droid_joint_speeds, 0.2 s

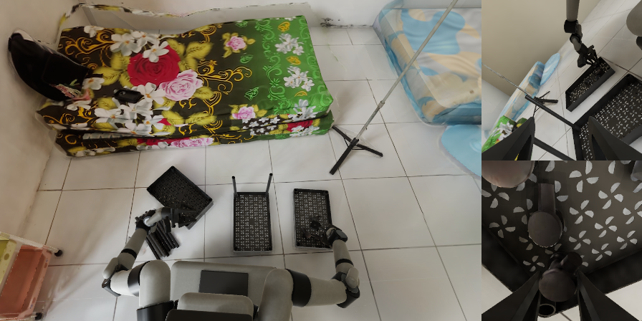R joints -16 59 -34 -68 -10 15 -47, 357 -498 43, 4 -4 -100, 87 -49 5, 31. L joints -5 46 -22 -77 36 -82 -79, 364 151 286, 1 -100 0, -65 -1 -76, 47. Camera 43 -50 1379, 49 1 -87, 6 -100 2

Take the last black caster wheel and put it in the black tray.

[0.02, -0.11, 0.06, 0.14, -0.09, -0.07, 0.00, 1.00, 0.00, 0.00, 0.00, 0.00, 0.00, 0.00, 0.00, 0.46]
